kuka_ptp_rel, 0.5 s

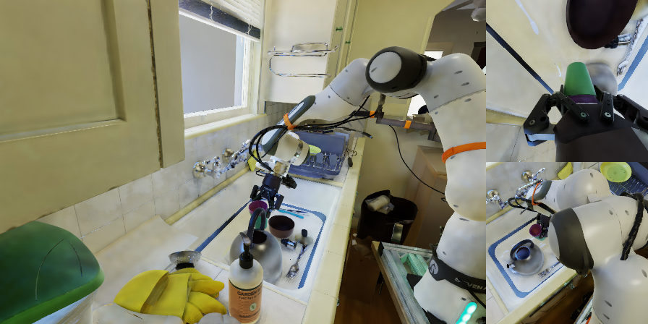R joints -48 34 13 -113 35 136 -122, 531 -260 130, 25 45 -86, -85 53 4, 73. Camera 416 559 636, 21 -92 -33, -97 -24 3

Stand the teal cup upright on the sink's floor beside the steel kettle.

PTP_REL {A1 -2.55, A2 6.32, A3 2.99, A4 3.33, A5 4.96, A6 1.35, A7 -4.69}
GRIP(33.0)
